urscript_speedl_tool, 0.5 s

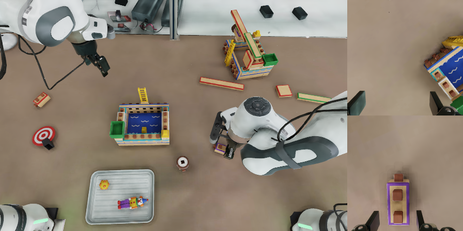R 233 860 282, 0 100 -1, 35 1 94, 55. L -293 661 536, 1 100 -1, 80 -1 -60, 88. Camera 904, 0 89 45, 100 -1 0

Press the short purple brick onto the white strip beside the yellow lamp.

speedl(in_tool([0.000, 0.000, 0.023, 0.00, 0.00, 0.00]), a=5) # right
rq_move(94) # right
speedl(in_tool([0.000, 0.000, 0.000, 0.00, 0.00, 0.00]), a=5) # left
rq_move(0) # left
